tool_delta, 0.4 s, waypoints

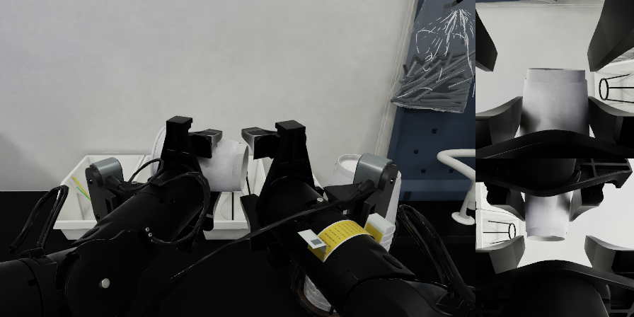R 20 176 328, -40 -1 92, 0 -100 -1, 85. L -31 188 365, 37 1 93, 0 100 -1, 73. Camera 488, 1 44 90, 100 -2 0

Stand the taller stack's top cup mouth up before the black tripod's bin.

R506515460503514458501 L493545532496502536498
